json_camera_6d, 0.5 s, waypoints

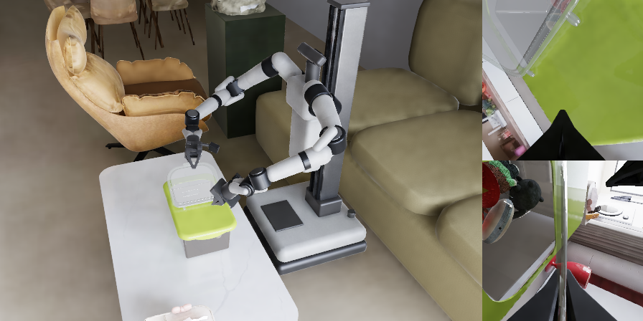R -194 25 1802, 8 88 -47, 16 -47 -87, 5. L -101 157 1638, -58 48 66, 69 72 8, 0. Camera 1294, 0 -83 -56
{"right": {"position": [-0.194, 0.025, 1.802], "rotation": [0.984, 0.009, 0.179, 0.162, -0.471, -0.867], "gripper": 0.005}, "left": {"position": [-0.101, 0.157, 1.638], "rotation": [0.441, -0.500, 0.745, 0.689, 0.721, 0.076], "gripper": 0.000}}

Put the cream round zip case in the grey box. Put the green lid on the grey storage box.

{"right": {"position": [-0.194, 0.056, 1.833], "rotation": [0.987, -0.007, 0.162, 0.133, -0.536, -0.834], "gripper": 0.020}, "left": {"position": [-0.102, 0.202, 1.672], "rotation": [0.434, -0.505, 0.746, 0.689, 0.719, 0.086], "gripper": 0.000}}
